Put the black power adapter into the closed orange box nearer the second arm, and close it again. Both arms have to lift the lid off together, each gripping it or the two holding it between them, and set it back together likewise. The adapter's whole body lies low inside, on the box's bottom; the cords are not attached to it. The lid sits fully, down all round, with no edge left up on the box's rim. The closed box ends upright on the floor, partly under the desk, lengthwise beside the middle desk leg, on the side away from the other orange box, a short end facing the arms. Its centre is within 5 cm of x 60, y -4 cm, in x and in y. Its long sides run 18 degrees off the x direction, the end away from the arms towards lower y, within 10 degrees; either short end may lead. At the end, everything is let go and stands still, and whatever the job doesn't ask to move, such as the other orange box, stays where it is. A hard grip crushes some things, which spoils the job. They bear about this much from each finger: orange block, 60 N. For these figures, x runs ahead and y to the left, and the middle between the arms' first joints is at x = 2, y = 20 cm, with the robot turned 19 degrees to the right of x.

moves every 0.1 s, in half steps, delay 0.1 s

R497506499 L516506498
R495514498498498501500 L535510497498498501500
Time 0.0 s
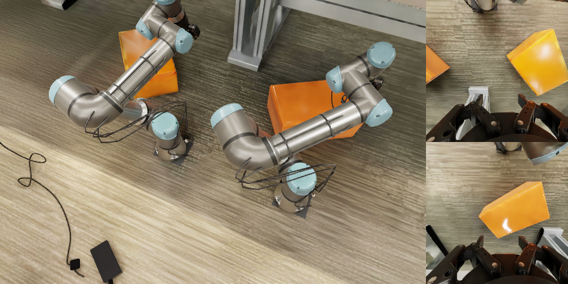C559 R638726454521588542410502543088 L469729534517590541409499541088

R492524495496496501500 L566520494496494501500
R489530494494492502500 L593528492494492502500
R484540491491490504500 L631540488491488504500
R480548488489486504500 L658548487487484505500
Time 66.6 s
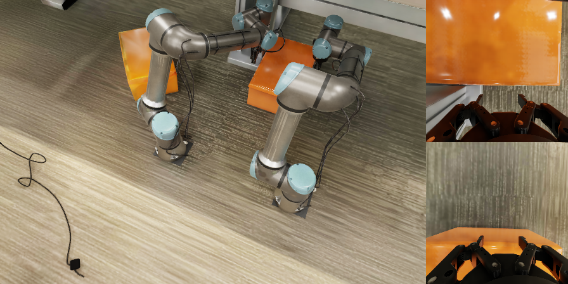C559 R624781521499600500459500409087 L554780552499600500460500409087

R470402428 L469406426
R472418432 L471424430
R474434437 L472438438
R481456456 L481458456
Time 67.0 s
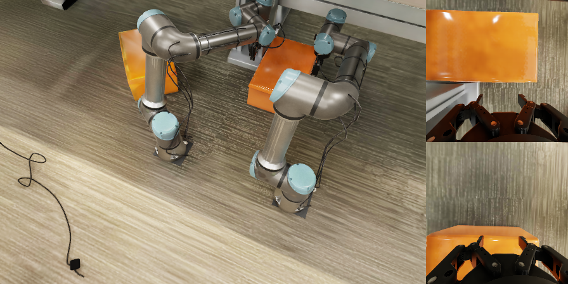C559 R621769513500600500459500409087 L551768544500600500460500409087

R489472470 L487474471
R494484483 L494486483
R496490491 L496494491
R499494496 L498498494
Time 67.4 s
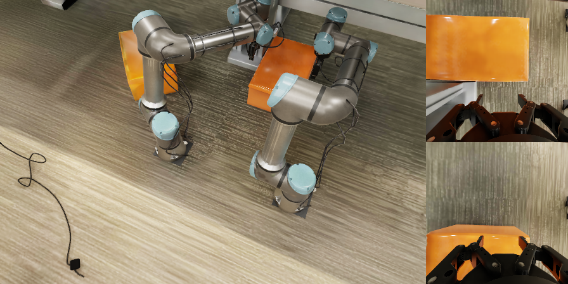C559 R619765509500600500459500409087 L549764540500600500460500409087

R501496497
hold
hold
hold
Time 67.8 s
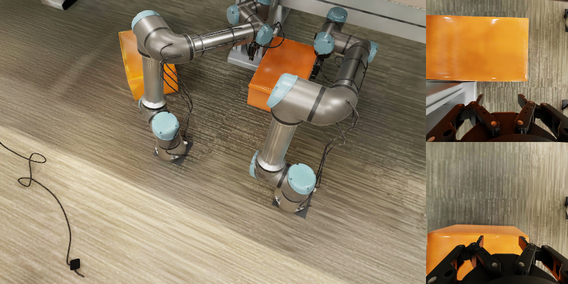C559 R619764509500600500459500409087 L549764539500600500460500409087

hold
hold
hold
hold
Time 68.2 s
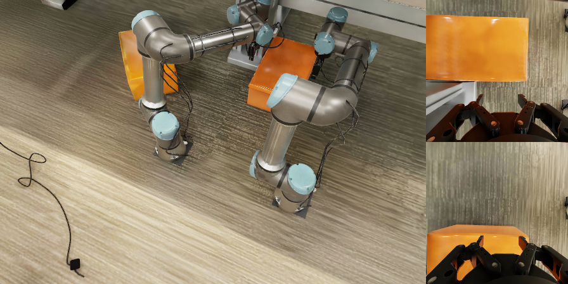C559 R619764509500600500459500409087 L549764539499600500460500409087

hold
hold
hold
hold
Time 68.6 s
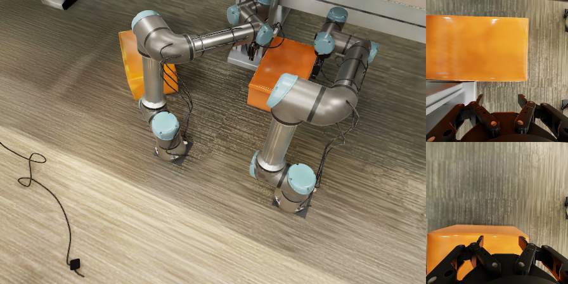C559 R619764509500600500459500409087 L549764539499600500460500409087

hold
hold
hold
hold
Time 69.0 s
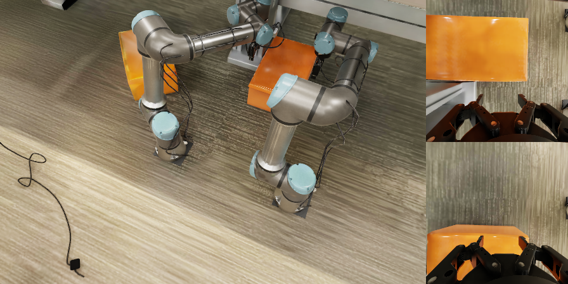C559 R619764509500600500459500409087 L549764539499600500460500409087

done
